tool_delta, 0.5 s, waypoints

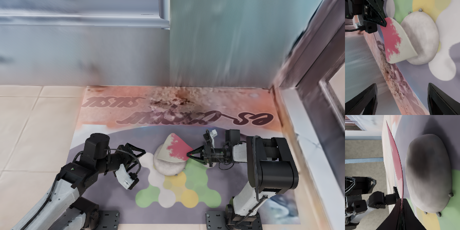R 84 796 350, -96 24 13, 24 97 -1, 2. L -115 721 305, 70 58 41, -50 81 -30, 60. Camera 861, 1 82 57, 100 -1 0

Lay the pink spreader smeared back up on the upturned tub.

R488518507499498506498 L500500500500500500501
